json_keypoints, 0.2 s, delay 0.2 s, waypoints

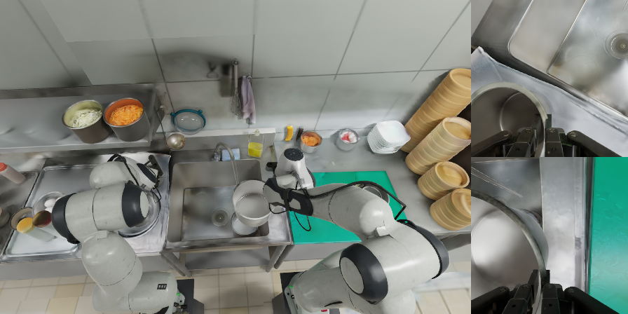R 373 -210 476, -2 6 -100, -2 -100 -6, 10. L 548 383 394, 29 -14 -95, -85 -49 -19, 10. Camera -100 -7 1540, 56 -3 -83, -6 -100 -1
{"right": {"points": [375.5, -217.1, 595.5, 373.5, -195.3, 476.6, 373.0, -225.2, 474.9]}, "left": {"points": [513.9, 399.7, 507.5, 535.9, 376.1, 391.0, 561.0, 390.7, 396.5]}}

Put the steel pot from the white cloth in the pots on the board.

{"right": {"points": [341.9, -306.0, 620.1, 341.7, -285.3, 501.5, 341.7, -305.2, 499.7]}, "left": {"points": [512.4, 398.6, 507.3, 537.6, 378.2, 391.3, 554.5, 388.2, 395.0]}}
